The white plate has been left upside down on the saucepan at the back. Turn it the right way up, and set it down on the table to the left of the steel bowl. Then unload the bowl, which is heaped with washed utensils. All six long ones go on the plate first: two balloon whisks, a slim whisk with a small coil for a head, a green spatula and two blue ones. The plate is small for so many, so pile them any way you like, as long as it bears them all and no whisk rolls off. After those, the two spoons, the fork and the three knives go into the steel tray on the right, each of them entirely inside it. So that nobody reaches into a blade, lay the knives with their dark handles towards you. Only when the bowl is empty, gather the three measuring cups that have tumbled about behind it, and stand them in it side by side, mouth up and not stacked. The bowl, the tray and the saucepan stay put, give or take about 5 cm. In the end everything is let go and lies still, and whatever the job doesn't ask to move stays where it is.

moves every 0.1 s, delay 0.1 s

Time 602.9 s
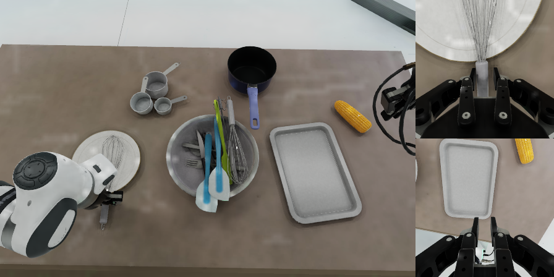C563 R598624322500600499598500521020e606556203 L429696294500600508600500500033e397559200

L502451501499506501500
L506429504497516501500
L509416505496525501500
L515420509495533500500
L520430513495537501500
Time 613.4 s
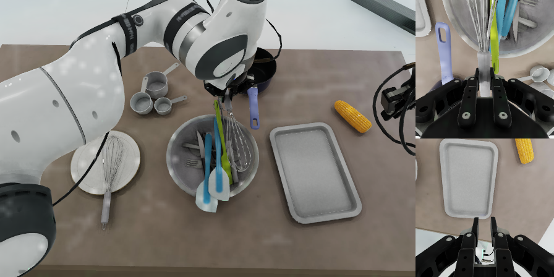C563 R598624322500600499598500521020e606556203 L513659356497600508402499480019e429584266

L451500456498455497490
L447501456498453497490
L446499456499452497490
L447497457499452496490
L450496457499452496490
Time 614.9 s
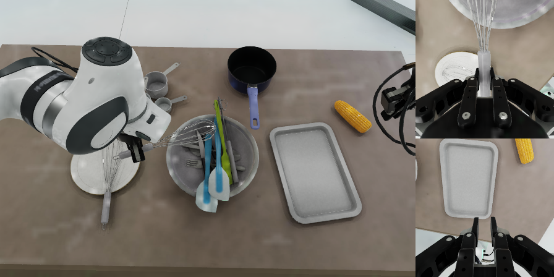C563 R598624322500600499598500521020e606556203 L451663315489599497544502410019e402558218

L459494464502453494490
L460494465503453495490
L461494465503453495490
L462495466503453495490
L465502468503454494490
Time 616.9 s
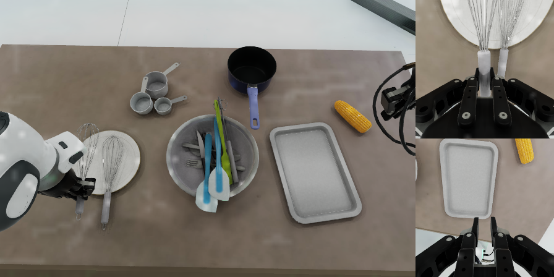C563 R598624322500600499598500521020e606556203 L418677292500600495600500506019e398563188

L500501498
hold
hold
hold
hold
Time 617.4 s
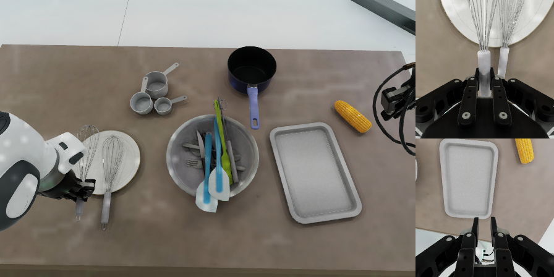C563 R598624322500600499598500521020e606556203 L418677292500600494600500506019e398563188

hold
hold
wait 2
L500518500
L500535500
L500544500
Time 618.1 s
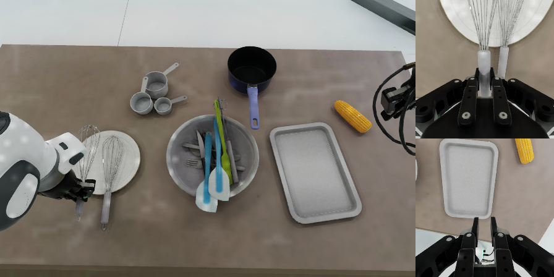C563 R598624322500600499598500521020e606556203 L418679291501600494600500505019e398562190

L500547501
L501540501
L502532502
L502525502
L502522502
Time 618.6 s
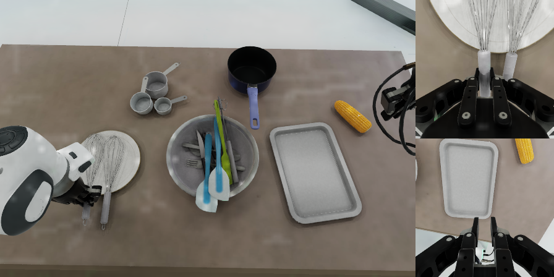C563 R598624322500600499598500521020e606556203 L418691291501600493600499506019e399560198

L502516501
L501512500
L501510500501501501514
L501509499501501501514
L501509499501500501514
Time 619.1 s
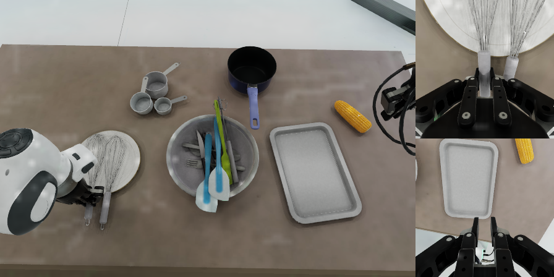C563 R598624322500600499598500521020e606556203 L418693292501600493600499506027e399559201

L500509500501500501506
L500508500
L500506500
L499503500
hold
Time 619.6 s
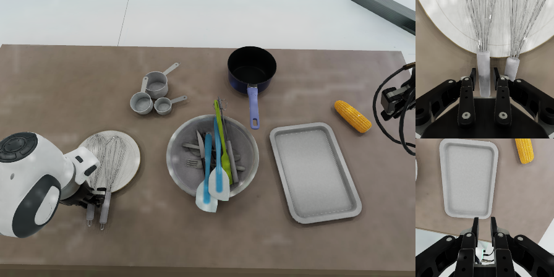C563 R598624322500600499598500521020e606556203 L418696291500600494600500504033e400559202

hold
L500498501
hold
L502475502
L504451503501499500500
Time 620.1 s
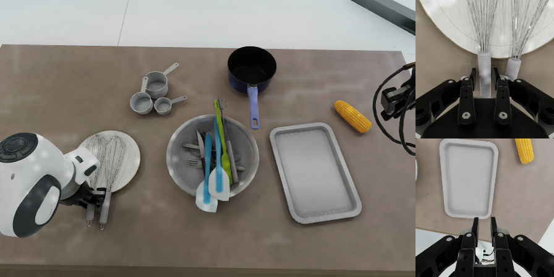C563 R598624322500600499598500521020e606556203 L418695292500600494600500505033e400559200

L508430505503499500500
L511416507505498501500
L520417511507497500500
L530424515507497500500
L544447523507497499500
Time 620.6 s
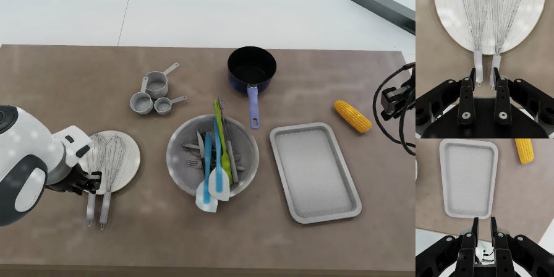C563 R598624322500600499598500521020e606556203 L424671298501600500600499508033e400562191

L554467530506497498500
L561485536505498497500
L565495542504498496500
L567501547503498495500
L568503549503498495500
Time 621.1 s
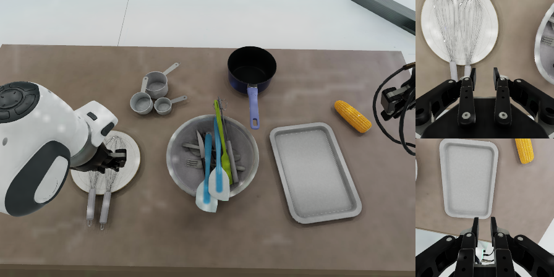C563 R598624322500600499598500521020e606556203 L445662309503599512599495511033e402561195

L568502550503498495500
L566501551504498496500
L563500553505498497500
L560499554506498498500
L560499555506498498500
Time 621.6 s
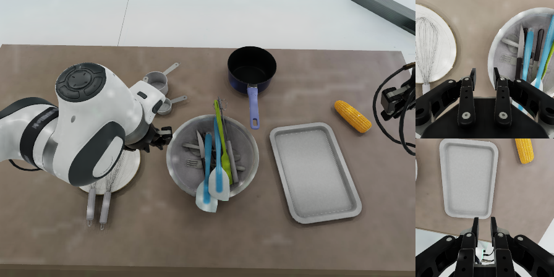C563 R598624322500600499598500521020e606556203 L471662325511598518598486513033e407559217

L561500556506498498500
L561500557506498498500
L562501557506498498500
L561504556506498498500
L560508553507498498500
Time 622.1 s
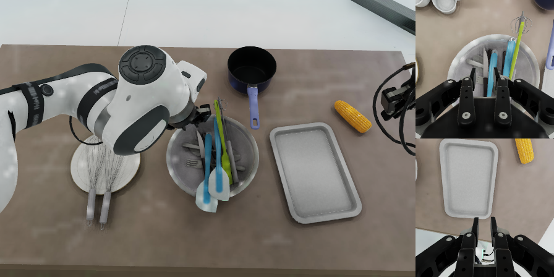C563 R598624322500600499598500521020e606556203 L494662341515595526597481515033e410563239

L549520544505499499500
L537530536503500500500
L520526526
L509516519503500503500
L501505514503500503500
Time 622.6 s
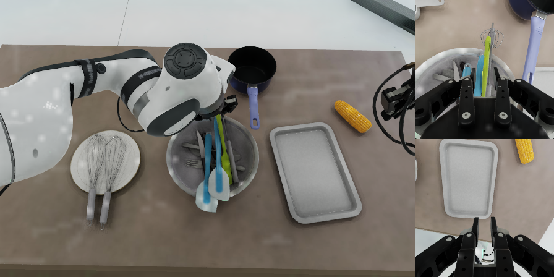C563 R598624322500600499598500521020e606556203 L509670350518595527596477516033e414570255

L498498511504500504500
L497496509504500504500
L496497508504500504500
L496499505503500504500
L496500503502500503500
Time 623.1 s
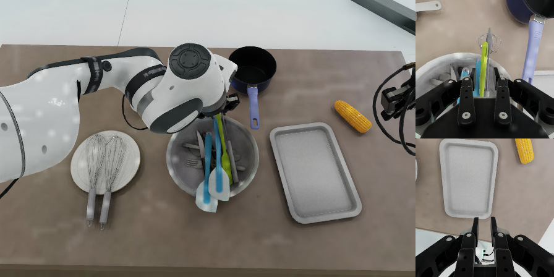C563 R598624322500600499598500521020e606556203 L509670352517594530596478516033e415571257

L497501501
L497500500
hold
hold
hold
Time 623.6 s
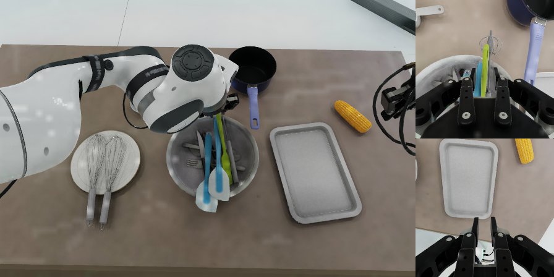C563 R598624322500600499598500521020e606556203 L508670353515594531597479516033e416572257

hold
L502505503
L504509506
L505513507
L507515507
L507516507
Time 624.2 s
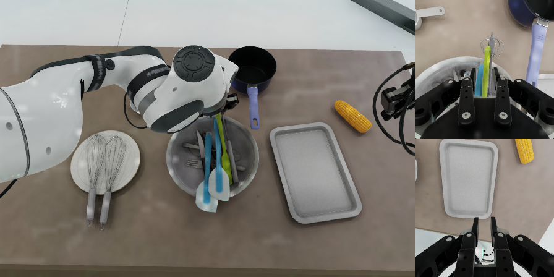C563 R598624322500600499598500521020e606556203 L508672354514594531597480516033e416572258

L507516507
L507515506
L508514506
L507510505
L507506503500501497500
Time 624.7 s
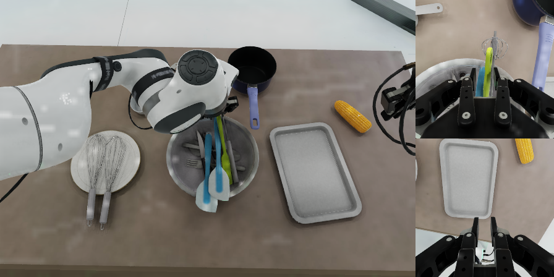C563 R598624322500600499598500521020e606556203 L508676355513595530597482516033e417574261

L506503503500501497500
L506502503500501497500
L506502503500501497467
L506502503500501497467
L506503503500501497470
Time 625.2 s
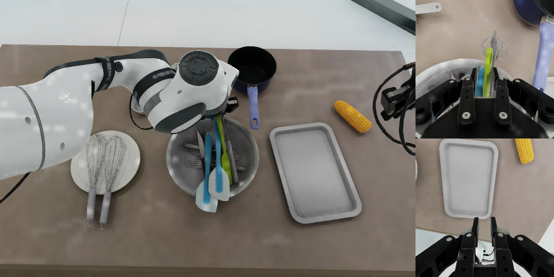C563 R598624322500600499598500521020e606556203 L509677355513594530597481516014e417575261

L505503502500501497486
L503502502500500498491
L502501501500500499491
L501500500500500499491
hold
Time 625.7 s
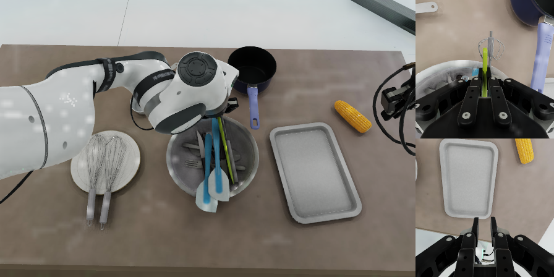C563 R598624322500600499598500521020e606556203 L510677356515594530597479516009e418575262

hold
hold
hold
L500495506
L500490513
L501481517497500499491
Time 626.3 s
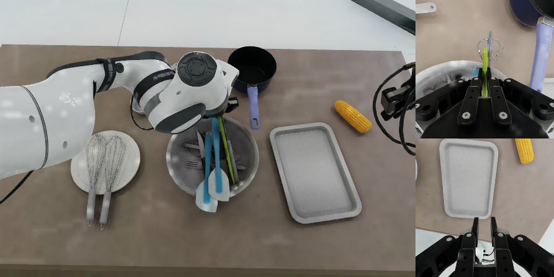C563 R598624322500600499598500521020e606556203 L510677357516594531596479516010e417576263

L501475518494501499491
L499464510484501497491
L499454501477502495491
L488451490472503492490
L477452483470503489490
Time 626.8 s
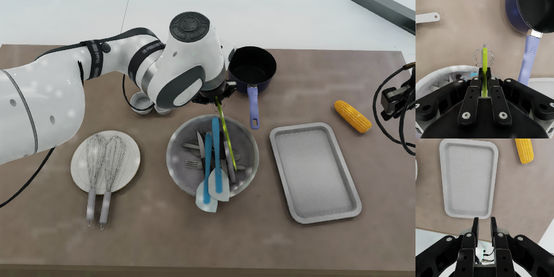C563 R598624322500600499598500521020e606556203 L508664360520597514595478521010e415576264

L457471482478504488490
L442488483488505487491
L431500480495504488491
L423505474499504490491
L420505470501503491491
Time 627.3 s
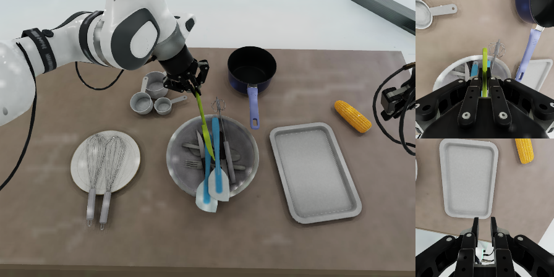C563 R598624322500600499598500521020e606556203 L489658361538592495591464522009e405573262

L419505468502502492491
L420505468503502492491
L421506470503502492491
L421506472503502492491
L422505472502502491491
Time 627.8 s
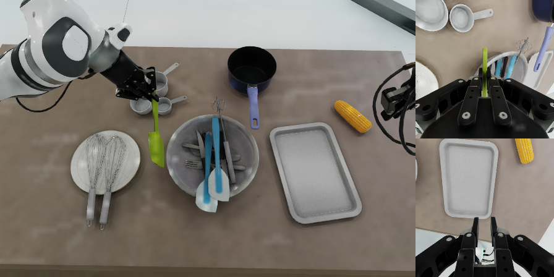C563 R598624322500600499598500521020e606556203 L459660357551586496585451518009e397565250

L424503472501502490491
L427502472501503490491
L429503473501503489491
L432505474501503488491
L435512476500503489491
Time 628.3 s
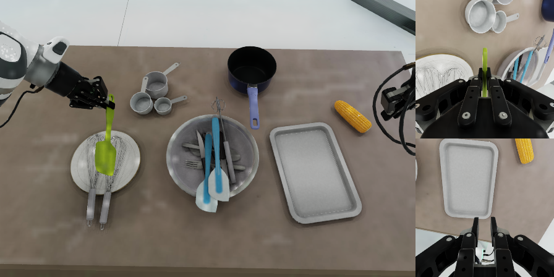C563 R598624322500600499598500521020e606556203 L427664353561579497579440515009e392564246

L438519479500502491491
L445530483500502493491
L450539487499502495491
L471530489499502496491
L487518492498503497491
